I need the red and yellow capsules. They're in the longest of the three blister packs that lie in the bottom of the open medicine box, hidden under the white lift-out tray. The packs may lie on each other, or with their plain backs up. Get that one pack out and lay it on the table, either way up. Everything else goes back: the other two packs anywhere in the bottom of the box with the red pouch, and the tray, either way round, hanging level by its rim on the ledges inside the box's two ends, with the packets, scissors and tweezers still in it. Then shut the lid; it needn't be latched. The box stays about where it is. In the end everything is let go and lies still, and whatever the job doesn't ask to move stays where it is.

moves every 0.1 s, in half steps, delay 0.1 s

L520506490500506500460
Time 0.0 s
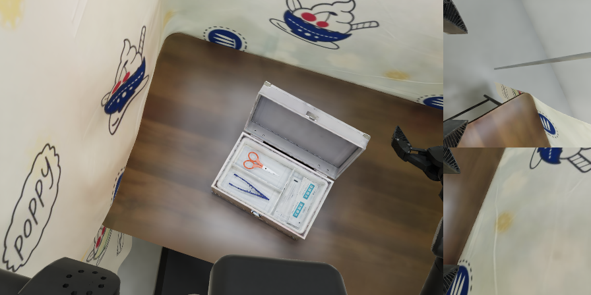C577 R608721319491558581599500511108e591711197 L394689355535583543577501436108e381651249

L542512479499512502460
L553516469499518504460
L559518466499520504460
L556520464497520505460
L561522465497522505467
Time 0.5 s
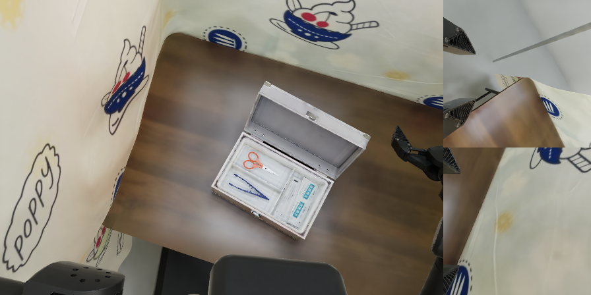C577 R608721319491558581599500511108e591711197 L406692349539584538568502427057e379648245

L563520466499522504480
L567520465499522502492
L566520463499522502500
L564518464499522504500
L566518463499522502500
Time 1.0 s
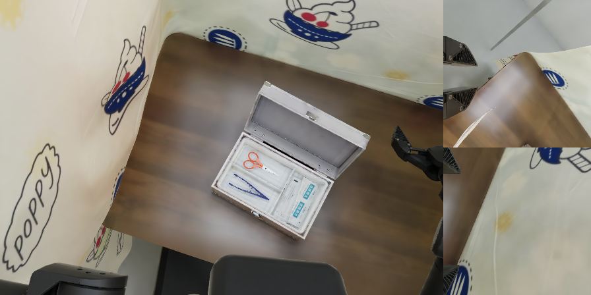C577 R608721319491558581599500511108e591711197 L421697340542586529553503415030e379651243

L565520466499522502500
L566522463497522503500
L565520466499522504500
L563516466499522504500
L564518464499524504500
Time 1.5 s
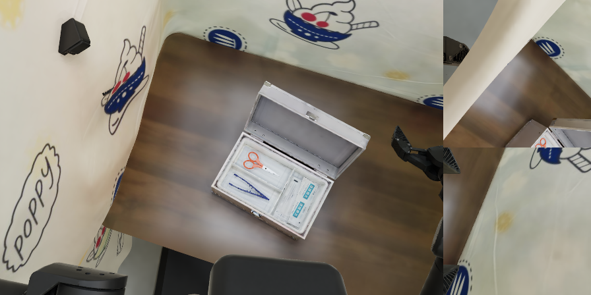C577 R608721319491558581599500511108e591711197 L438702331544587520536503407030e379652244

L563516466499524504500
L567516465499524502500
L569516467499522502500
L567516465499522502500
L569516465499522502500
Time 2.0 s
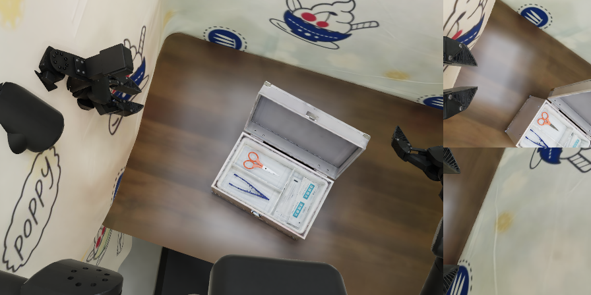C577 R608721319491558581599500511108e591711197 L454706323544589511516504401030e382656249

L567518465499522504500
L566518463499524502500
L566516463499524502500
L567516465499522502500
L568518463499522502500
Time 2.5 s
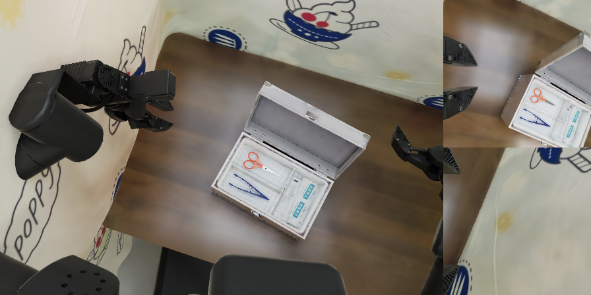C577 R608721319491558581599500511108e591711197 L470710315542591502497503400030e388664257

L566520463499522502500
L566520463499522504500
L564520464497520505500
L564520462497520503500
L562522465499518502500
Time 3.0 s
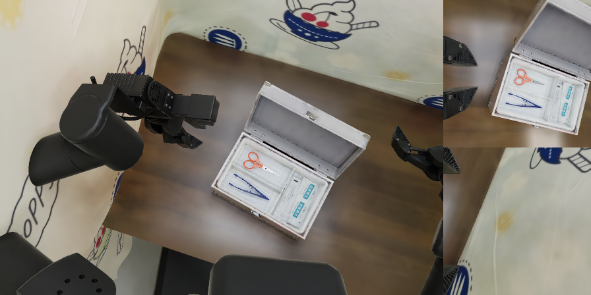C577 R608721319491558581599500511108e591711197 L486715306539592493479502402030e396670266

L562524465499518502500
L564526462499518502500
L562528463499516504500
L561530465499516504500
L559530466499516502500
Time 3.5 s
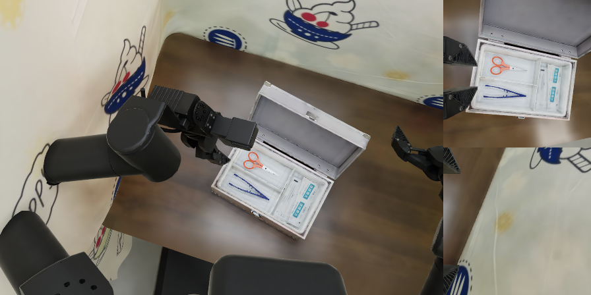C577 R608721319491558581599500511108e591711197 L502721298535593488464501407030e408674274

L557532466499514502500
L557532466501512502500
L553532469501510504500
L546528474501508502500
L537524478501508502500
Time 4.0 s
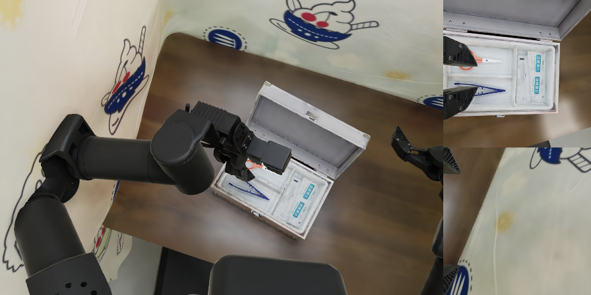C577 R608721319491558581599500511108e591711197 L516729290532593484454501411030e420678280

L528520483
L523516487501504502500
L513510494
L511508495
L511508495500502500500
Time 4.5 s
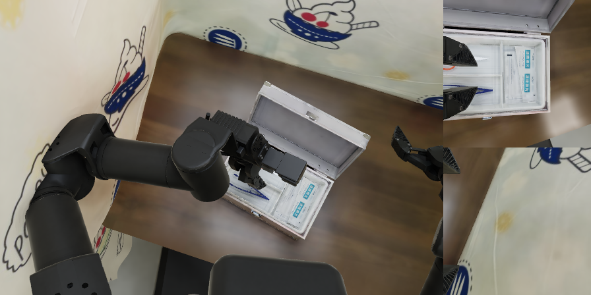C577 R608721319491558581599500511108e591711197 L522733286530594483451500413030e426680282

L512510492
L511510495
L510508493
L510508493501502502500
L509508495
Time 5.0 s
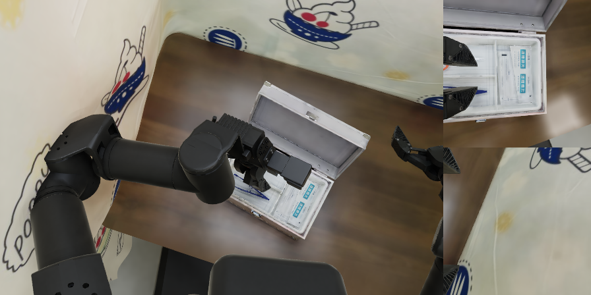C577 R608721319491558581599500511108e591711197 L524734285530594483450500413030e429681282

L506506498
L500502500
hold
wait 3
L506516498
L511532497500498500500
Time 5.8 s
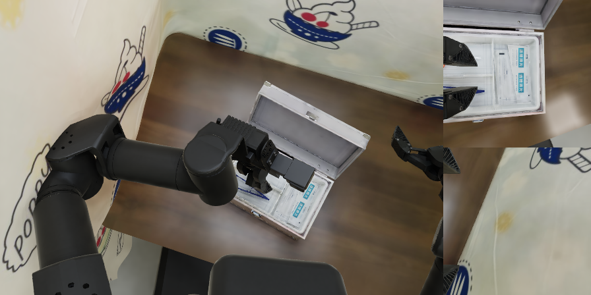C577 R608721319491558581599500511108e591711197 L525735284530594483450500414030e430682282

L510542493
L507540494
L503534497
L503528495
L503522495500498500500
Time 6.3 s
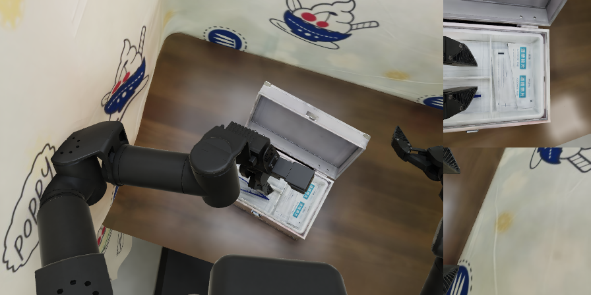C577 R608721319491558581599500511108e591711197 L527744284530594484450500413030e431686280

L503514497
L501510498
L502512499
L501514498
L501516498
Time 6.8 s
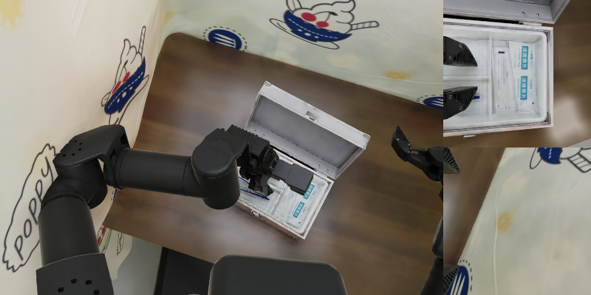C577 R608721319491558581599500511108e591711197 L527747284530594484451501413030e431687279

L501514498
L499510498
L501504498
hold
hold
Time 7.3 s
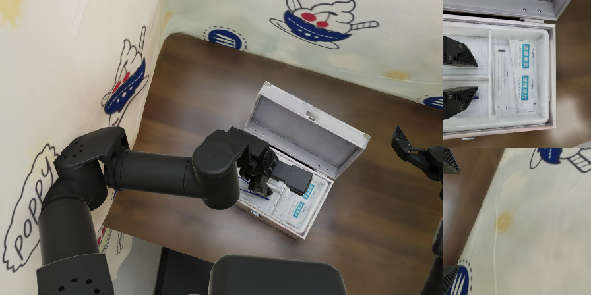C577 R608721319491558581599500511108e592711197 L527749284530594484451501413030e431688278

hold
R489502484495496497464 L500502500498500501470
R480504468490492495464 L500502500498500501470
R467506452483486493468 L499500498500502500479
R459510441479484492482
R470506455486488494495
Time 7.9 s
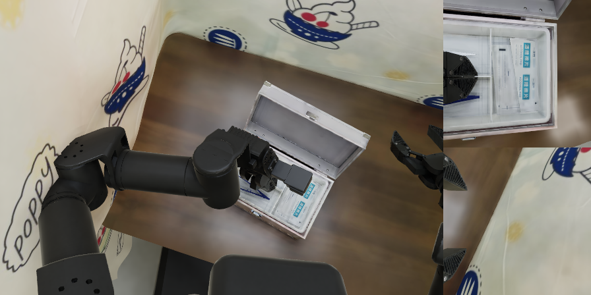C577 R604722311488565575598498517075e596708195 L527750284530594483451500413002e431688278

R468506455486488494500
R462512444483482493500
R475504464488488493500
R486504475488496495500e573440486
R480504462483494493500e601412497 L500492500
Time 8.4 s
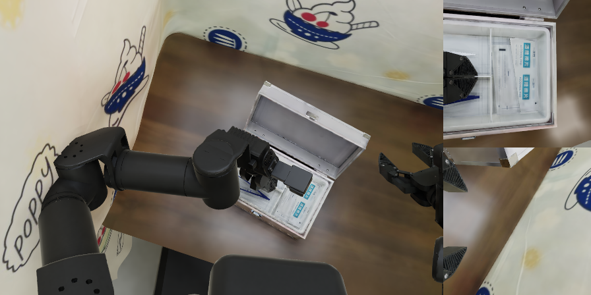C577 R595724301483573566596496529073e605702191 L527750284530594483451500413002e431688278

R473500437476488489500e616386498 L500484500
R472496433478488488500e600394499 L501486502
R466494421473484487500e593390505 L502470501
R461496412471482486500e584394515 L501452502
R470498428476484489500e567406513 L505454503
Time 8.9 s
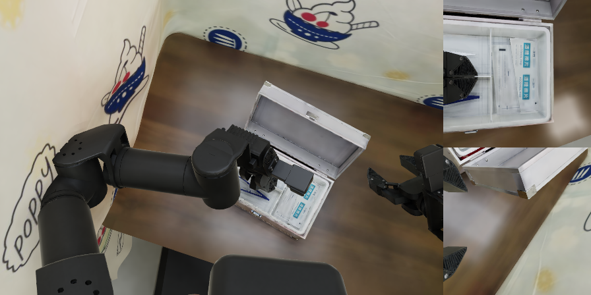C577 R589726292483582554593495537073e620687191 L527745283529594483450499413002e431686280

R468502434478482488500e560400518 L500448506
R467510439478482488500 L493438506
R474512456483488493500 L495448510
R471510467485488492500e536386535 L471476521
R460510464483484491500e528404558 L446492529
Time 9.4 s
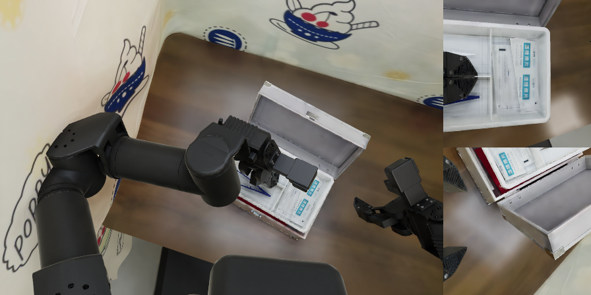C577 R579727278483591537587496550073e632667197 L525733284529594483450500413002e430681283

R474512462484484488500 L448496530
R467508481489484491500 L450498528
R457506490489484493500 L442502530
R450506492488484493500 L431502535
R468504497493490496500 L455502524
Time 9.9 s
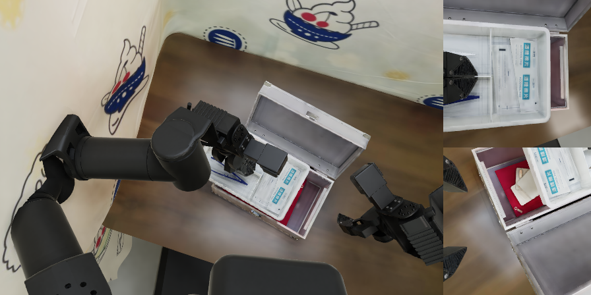C577 R570730270487597522579497561073e633663211 L511733291529594483450500414002e416677279

R469506501494488495500e489500553 L457502523
R460512499491484492500e481498570 L445502527
R450512500489482491500 L430504540
R467508502494488493500 L456502526
R467510508494488495500 L457502525
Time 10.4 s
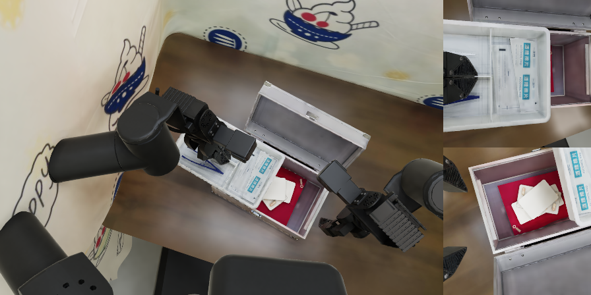C577 R561732269490599513571498570073e628665228 L498733298529594483450500413002e405673272

R455514511491486492500e467486577 L446502529
R443516513489482493500e455478593 L431504542
R469506514496486493500 L456502528
R471508515496488495500 L459502525
R465510517496488493500 L457502523
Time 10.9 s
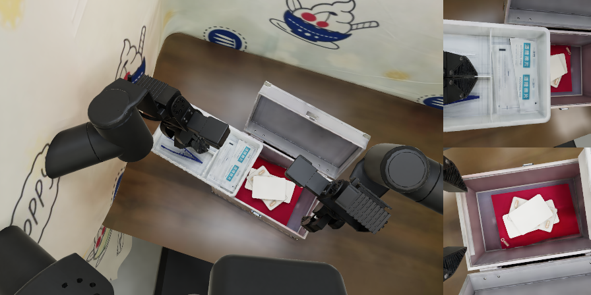C577 R551735271494600506562499578073e620663244 L486734304529594483450500414002e397669267

R463510517494488493500e460472560 L452502529
R471508515496490495500e467464550 L463502522
R483504520501492496500 L470502517
R488504510 L483500511
R491504505499498498500 L486500510
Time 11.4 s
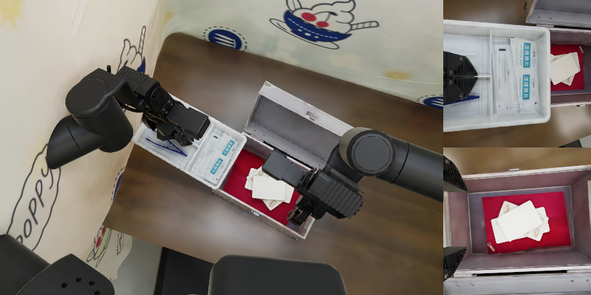C577 R544737275498600502556500583073e612659255 L476734309529594483450500413002e393666264

R489504505498496499500e485478519 L486500508
R489504505e484474522 L484500511
R493500512501498496500 L488500510
R494502508 L488500508
R492502507499496498500 L486500508
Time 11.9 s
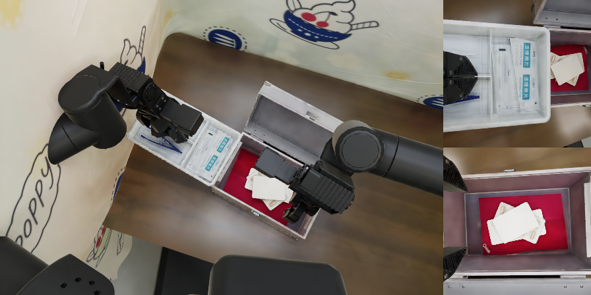C577 R541738276499600500554500584073e609656259 L473735310529594483450500413002e392666263

R491502505 L486500508
R493502504 L492500507
Re496482507 L497500503
Re497482505
R502498501
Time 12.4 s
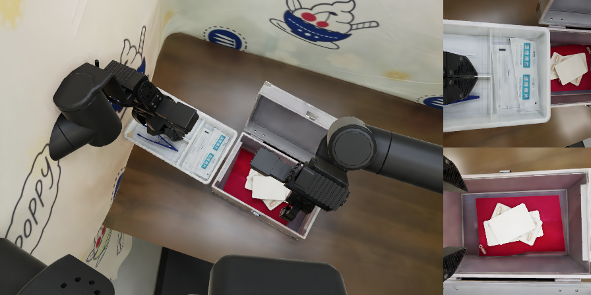C577 R540739277499600500553501585073e606655261 L471735311529594483450500413002e391665262

hold
hold
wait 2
R493510506500492500500
R488520510500486500500
R474534512498476501500
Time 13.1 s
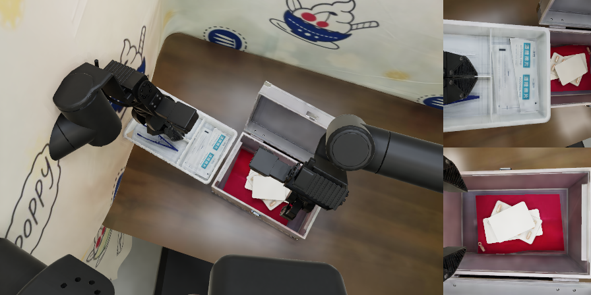C577 R540740278500600501549499587073e605655262 L471735311529594483450500413002e391665262

R469544514498470501500e456528521
R462550512498468501500e453534518
R467548514500466500500
R464548511496468501500
R463544509498470501500e470494517
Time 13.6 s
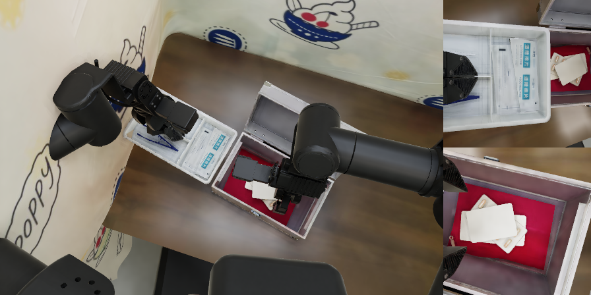C577 R533752283500600501524499597073e596663266 L471735311529594483450500413002e391665262

R480526502500480500500
R494524502499488498500
R495530506500492500500
R494532502500492500500e485474513
R498526499499494498500e484468515
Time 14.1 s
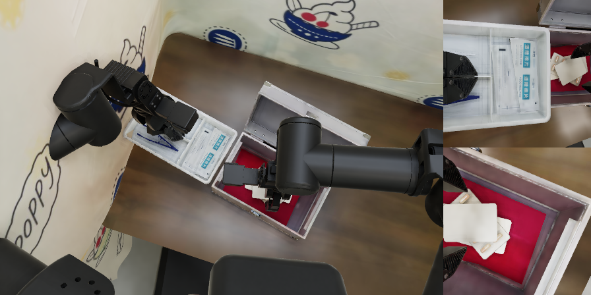C577 R528760284499600500510500599073e591661269 L471735311529594483450500413002e391665262

R506514505
R505514503
R500514500
R499516498e492488507
R499518496e492486507
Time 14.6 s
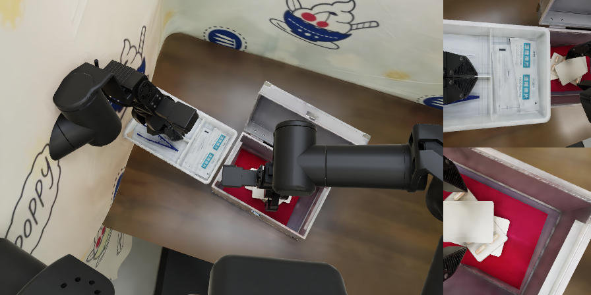C577 R528764285500600500508500600073e589658270 L471735311529594483450500413002e391665262

R505514503
R502512501
R500506500
hold
hold
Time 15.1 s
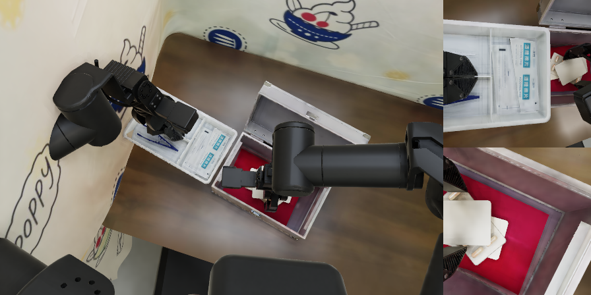C577 R528766285500600501508499600073e588657271 L471735311530594483450500413002e391665262

hold
R499502498498500501475
R499502498498500501475
R500500500500500500480
R500500500500500500491
R500500500500500500491
